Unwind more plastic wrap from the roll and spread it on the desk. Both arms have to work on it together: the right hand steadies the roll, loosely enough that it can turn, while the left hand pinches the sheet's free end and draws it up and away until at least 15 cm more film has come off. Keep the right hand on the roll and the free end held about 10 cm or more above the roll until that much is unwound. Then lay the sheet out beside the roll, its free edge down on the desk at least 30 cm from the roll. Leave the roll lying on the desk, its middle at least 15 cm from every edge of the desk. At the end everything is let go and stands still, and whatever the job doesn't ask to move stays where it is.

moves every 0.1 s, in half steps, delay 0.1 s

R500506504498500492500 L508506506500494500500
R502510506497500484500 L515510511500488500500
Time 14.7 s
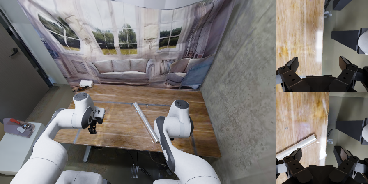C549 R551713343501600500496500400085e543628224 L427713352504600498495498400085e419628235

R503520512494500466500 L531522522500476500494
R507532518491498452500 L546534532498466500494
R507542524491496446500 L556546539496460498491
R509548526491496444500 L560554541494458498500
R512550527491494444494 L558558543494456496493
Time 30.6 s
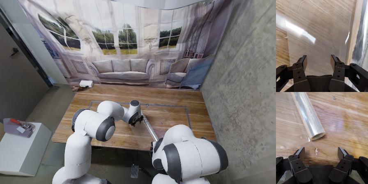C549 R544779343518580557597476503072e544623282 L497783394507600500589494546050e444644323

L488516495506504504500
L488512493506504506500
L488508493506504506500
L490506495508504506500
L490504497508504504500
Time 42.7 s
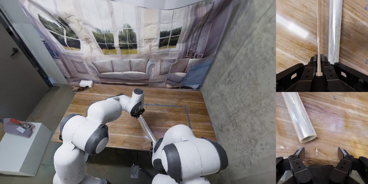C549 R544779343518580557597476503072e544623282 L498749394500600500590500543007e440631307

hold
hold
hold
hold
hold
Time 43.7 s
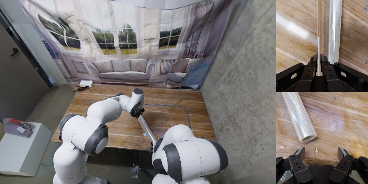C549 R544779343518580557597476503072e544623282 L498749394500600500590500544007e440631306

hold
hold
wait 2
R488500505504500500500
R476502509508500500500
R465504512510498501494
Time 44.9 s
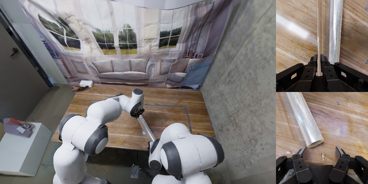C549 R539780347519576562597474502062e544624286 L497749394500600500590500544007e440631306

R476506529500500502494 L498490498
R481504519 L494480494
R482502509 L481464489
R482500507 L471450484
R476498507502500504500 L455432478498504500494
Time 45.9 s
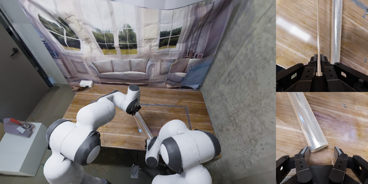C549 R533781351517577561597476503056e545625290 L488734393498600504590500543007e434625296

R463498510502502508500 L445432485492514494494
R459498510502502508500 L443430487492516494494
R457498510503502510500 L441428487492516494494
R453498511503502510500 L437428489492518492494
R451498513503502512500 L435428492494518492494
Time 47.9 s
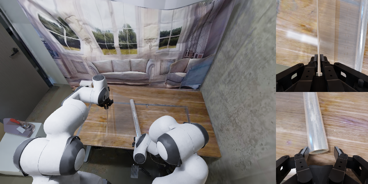C549 R505783355506579561600491503056e541629299 L434720398498600503599502517006e422621283

R449494513503504512500 L440584541494520494494
R455496513503504510500 L448580539494518494494
R457496510503504510495 L452582539494518494494
R458496508503504510495 L456586540496518494494
R462496506503504510500 L464578538496516492494
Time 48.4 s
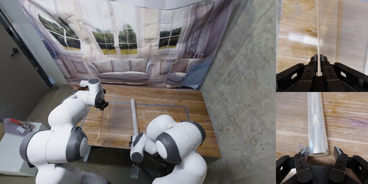C549 R498783357503579561600495502054e540631301 L422732402497600502600503509006e422623291

R464496508502504508500 L466584538496514492494
R466496508502504508500 L466590536496514492494
R470496506502502508500 L474580534496512492494
R474496505502502506500 L476590531496510492494
R476496505502502506500 L480596529496510492494
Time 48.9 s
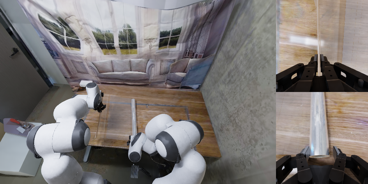C549 R494783357501580561600497502052e540632303 L415745406497600502600503504006e421626300

R480494505502502506500 L485584527496508492494
R482494503504502506500 L487592525496508492494
R486494503504502504500 L491598521498506494494
R486494503504502504500 L493586520498506494494
R488494503 L495582518498506494494
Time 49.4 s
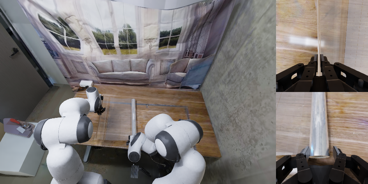C549 R493783358501579561600498502052e540632303 L412759407497600502600503502006e421630309

R488494501 L497576516498506492494
R490494501 L513570515498504492494
R492494502 L527566515498504492494
R494496502 L545560514498504494494
R498496502 L561556515498504494494
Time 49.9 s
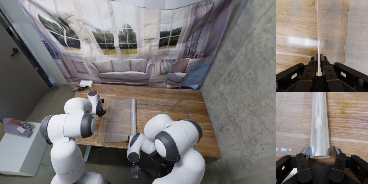C549 R491783357500579562600499501052e539632303 L412769407498600502600502502006e422633315

L563556513498504494494
R502498502 L561558513498504494494
R502498502 L535558512496502494494
R502498502 L513564509496502494494
R502498502 L484566509496500494494
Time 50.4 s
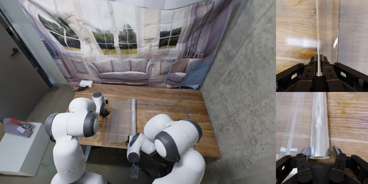C549 R491783358500579562600500501052e539632303 L419772408498600503600502500006e424635318

R502498502 L468566508496502496494
L458568508494502496494
L456568506494502496494
L468566508494502494494
L478562509494502494494
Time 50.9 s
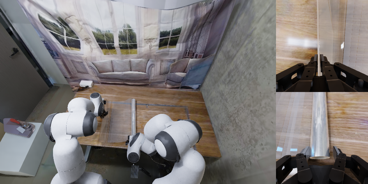C549 R491783358500579562600500501052e539632303 L414774408498600503600502501006e422636318

L487548511496504494494
L487534515496504494494
L485526515496504494494
L483524515496504494494
L481524515496504494494
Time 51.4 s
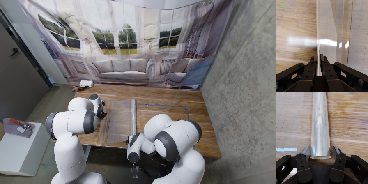C549 R491783358500579562600500501052e539632303 L411779407498600502600502502006e421638321

L485524515496504494494
L491524515496504494494
L497524516496504494494
L499524516496504494494
L499522514496504494494
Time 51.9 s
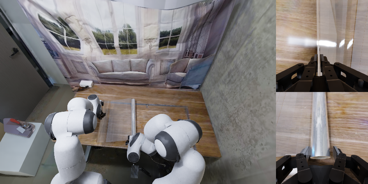C549 R491783358500579562600500501052e539632303 L409779408498600502600502502006e421638322

L499516510
L498508508
L500500504
L502494502
L502494498
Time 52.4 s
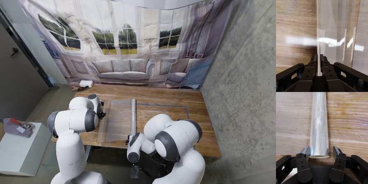C549 R491783358500578562600500501052e539632303 L408782409500600500600500501006e421641325

L502494496
L502494496
L502494496
L502494496
L502494496
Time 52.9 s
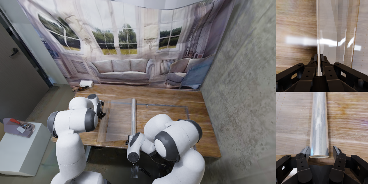C549 R491783358500578562600500501052e539632303 L408782409501600500600499500006e420641325

L502494496
L502494496
L502494496
L502494496
L502496496
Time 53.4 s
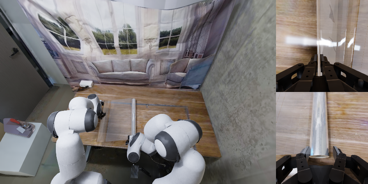C549 R491783358500578562600499501052e539632303 L409782410501600500600499500006e420641325

L500496496
L500498496
L500500496
hold
hold
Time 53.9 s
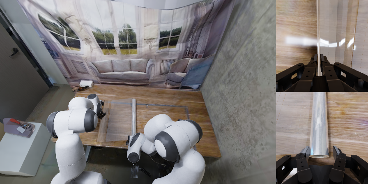C549 R492783358500578562600499501052e539632303 L409781409501600500600499500006e420641324

hold
hold
hold
hold
hold
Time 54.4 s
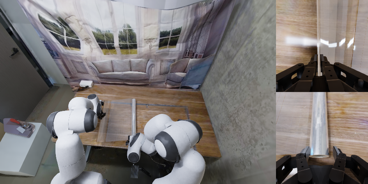C549 R492783357500579562600499501052e539632303 L409782409501600500600499500006e421640324

L500488500501500510494
L500476500501502520494
L498460500500502536494
L498446500501500550494
L498438500501500556494
L498434500499500558494
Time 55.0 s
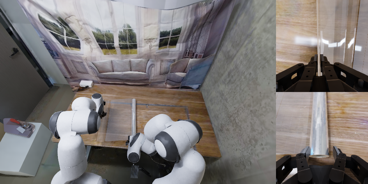C549 R491783357500579562600499501052e539632303 L409778409486599501599514500006e426639322

L496442498499500556494
L492450498499500554494
L488466503498500540494
R498498504 L486478507500500528494
R498498504 L482486509499500518494
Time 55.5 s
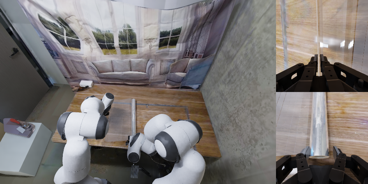C549 R491783357500579562600500501052e539632303 L411770408460592501592540499006e436637318

L478490509499500514494
L478492509499498512494
L482492509499500512494
L489494511499500510494
L495498510500500508494
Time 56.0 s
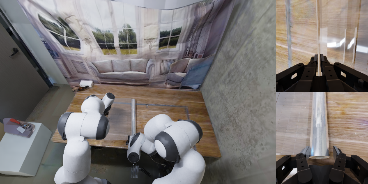C549 R491782358500578562600500501052e539632303 L409768408456590500590544500006e437637317

L497502510
L496506508
R502502498 L496508506
R502504496 L496506504
R502504496 L496502504
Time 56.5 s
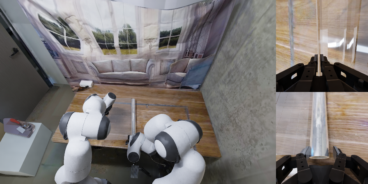C549 R491782358500578562600500501052e539632303 L409768409453588500588547499006e438637318

R502504496
R502504496
R502504496
R502504496
R502504496
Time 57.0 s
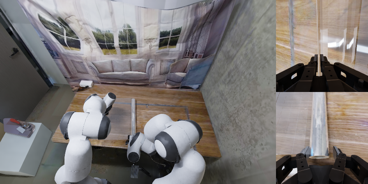C549 R491782358500578562600500501052e539632303 L408768409453588500588547500006e438638319

R502504496
R502504496
R502504496 L504512500500500504494
R502504496 L506524500500500508494
R502504496 L514534499500500508494
R502502498 L524542501
L534542502500500500494
L544538502500500494494
L546534501499500482494
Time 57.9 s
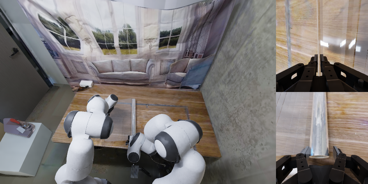C549 R491782358500579562600500501052e539632303 L410773409451587501587549500006e440640321

L546534499498498470494
L536540496497498454494
L520546491497498444494
L497540486497496444494
L487528485499496448494
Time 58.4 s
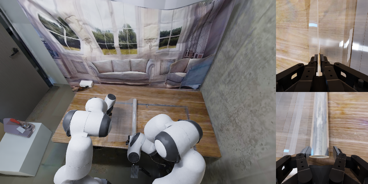C549 R492782358500579562600500501052e539632303 L416778411468595502595532498006e437641323

L489516485499496454494
L499506484500498462494
L507500486500498468494
L511496485500498470494
L511492485500498472494
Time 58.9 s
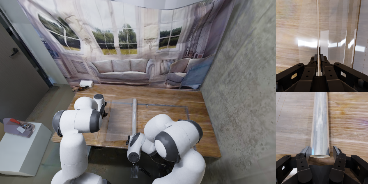C549 R492782358500579562600500501052e539632303 L410782411489599501599511499006e425642326

L511492487499498476494
L513490487499498484494
L517490487499500488494
L521490487499500490494
L521490487499500490494
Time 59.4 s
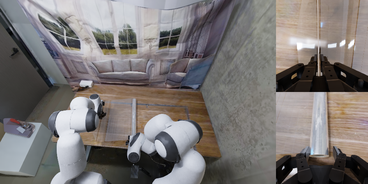C549 R491782358500579562600500501052e539632303 L408783411496600501600504499006e421642325

L521490487499500490494
L517490487500498492494
L511490487
L505490488
L501492490
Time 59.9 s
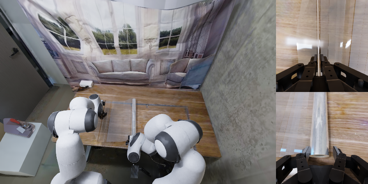C549 R491782358500578562600499501052e539632303 L411782410500600501600500500006e421641325

L500494492
L500498496
hold
L500504498
L500506498
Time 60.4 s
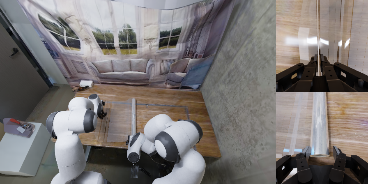C549 R491782358500578562600499501052e539632303 L411781409501600501600499501006e420640324

L500506498
L500504500
L500504500
L500504502
L500504502
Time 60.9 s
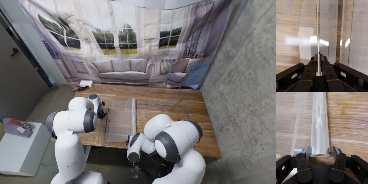C549 R491782358500579562600499501052e539632303 L411781409501600501600499501006e420640324

L500504502
L500504502
L500504502
L500504502
L500504502
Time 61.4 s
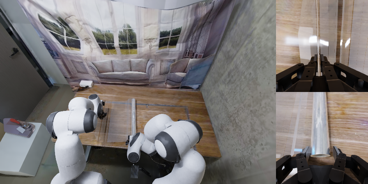C549 R491782358500579562600500501052e539632303 L411781409501600501600499500006e420640324

L490504503
L480504503
L468506502
L456508502
L456510502500500500514
L462514504500500500508
L472518506500500500514
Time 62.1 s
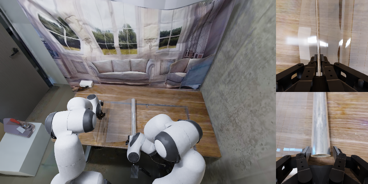C549 R491782358500578562600500501052e539632303 L407781408500600500600500500010e419640324

L478518509500498500506
R502504494 L479516513502496500516
R501506490 L475510517504496500511
R501506488498500500512 L467508520504494500522
R501504488498500500512 L463508520504494500513
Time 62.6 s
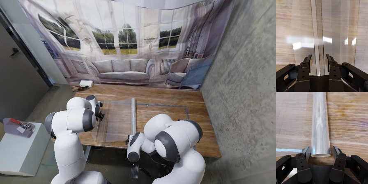C549 R491782359500578562600500501052e539632303 L405784406501600499600499497030e418641325

R503502478498500500512 L465510522504492500522
R502498470 L469510524504492500511
R504492456 L475504525506492500512
R503488444 L477498527506494500500
R504474436 L481474527506494500506
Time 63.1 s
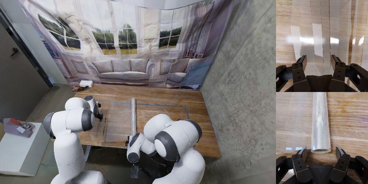C549 R491783356500579561600500501063e539632303 L401784406501600498600499497053e417641325

R506458436 L484452529506494500500
R511444445506502502500 L489424527506492500508
R513436453508502502500 L495398520504492500500
R516434463508502502500 L497386516504494500500
R516438469508500502500 L499384512504494502500
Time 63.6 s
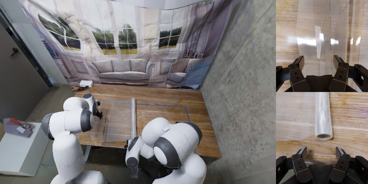C549 R489781347500581559600500501063e537629297 L401778408501600498600499497062e417639322

R517444475506500502500 L501392510504494502500
R517452477506502500500 L500408508504494504500
R517458479 L498424506504492504500
R515466479 L494444506504492504500
R515472481 L492454504504492506508
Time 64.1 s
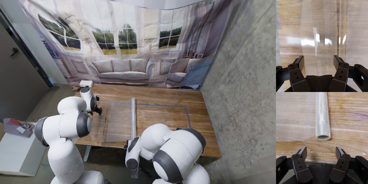C549 R489775345500580560600500500063e535625287 L402762409503600499600497496062e417633314

R515474483 L492460504502492506508
R515476485 L492460504502492506508
R515476485 L492460504502492506500
R515478485 L492458506504490506500
R515478483 L490458507504490506500
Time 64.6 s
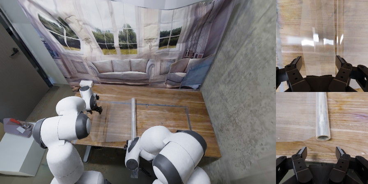C549 R489773345500580561600500500063e534624284 L403758408503600499600497495070e418631311

R515478483 L490458507504490506500
R515478483 L490464505502490506500
R515478485 L490470505502490506500
R515480485 L490474507502490506500
R515482485 L490478509502490506500
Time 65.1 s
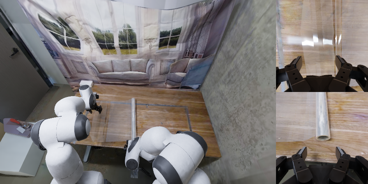C549 R489773345500580561600500500063e534624282 L403755408503600499600497495070e418630309

R515482485 L490480509502490506500
R515482485 L488480509502490506500
R513482489 L490480509504490506500
R512480499 L494484506502492504500
R508482506 L498492502
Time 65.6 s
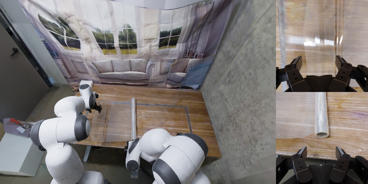C549 R491772342500580560600499501063e534623280 L402753409501600500600499498070e418630309

R502486508
R500494506
R498500504 L500506500
R496506500 L498506500
R496508500 L498506500
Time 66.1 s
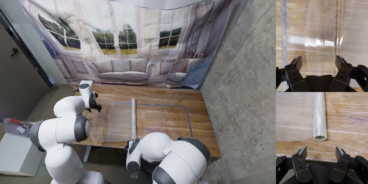C549 R492770343501578562600499501063e533622275 L402752409500600501600500500070e418629308

R496508500 L498504500
R496508500 L500504500
R496508500 L500504500
R496508500 L500504500
R496508500 L500504502
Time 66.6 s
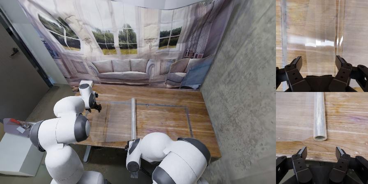C549 R492770343501578562600499500063e533622275 L402752409500600500600500500070e418629308

R496506500 L500504500
R496506500 L500504502
R496504502 L500504502
R496502504 L500504502
R498500506
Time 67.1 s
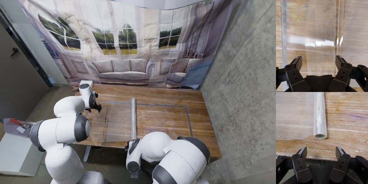C549 R491771342500579561600499500063e533622276 L402752409500600500600500500070e418629308

R498498506
R502498506
R502498504
R504500502
hold
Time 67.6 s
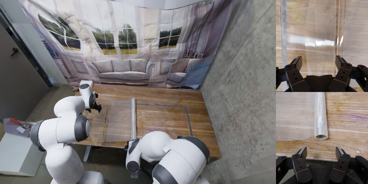C549 R491770343500579562600500500063e533622276 L402752409500600500600500500070e418629308

hold
hold
hold
hold
hold
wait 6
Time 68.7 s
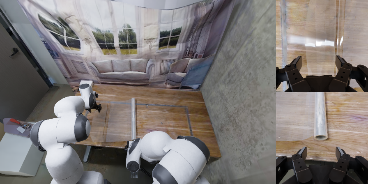C549 R491770343500579562600499500063e533622276 L402752409500600500600500500070e418629308

hold
hold
hold
hold
hold
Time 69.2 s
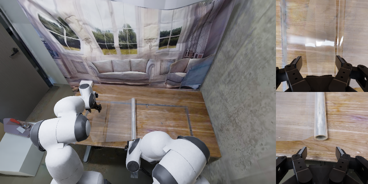C549 R491770343500579562600499500063e533622276 L402752409500600500600500500070e418629308

done
